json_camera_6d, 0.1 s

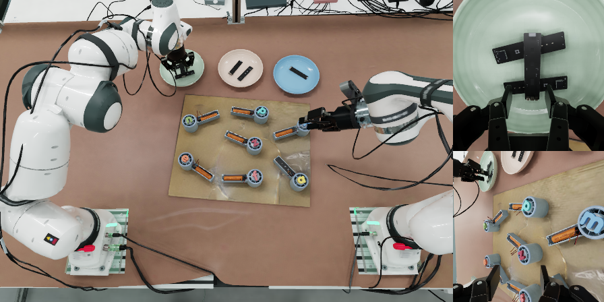R 270 -93 921, -71 7 70, 68 31 66, 54. L -200 -353 1194, 2 35 94, 98 -19 5, 46. Camera 1037, -3 -34 -94
{"right": {"position": [0.270, -0.093, 0.921], "rotation": [0.172, -0.947, 0.271, 0.682, 0.313, 0.661], "gripper": 0.054}, "left": {"position": [-0.200, -0.353, 1.194], "rotation": [-0.199, -0.916, 0.349, 0.980, -0.193, 0.052], "gripper": 0.046}}

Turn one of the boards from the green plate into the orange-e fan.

{"right": {"position": [0.270, -0.093, 0.921], "rotation": [0.173, -0.947, 0.271, 0.681, 0.313, 0.661], "gripper": 0.054}, "left": {"position": [-0.197, -0.355, 1.213], "rotation": [-0.199, -0.920, 0.337, 0.980, -0.195, 0.048], "gripper": 0.046}}
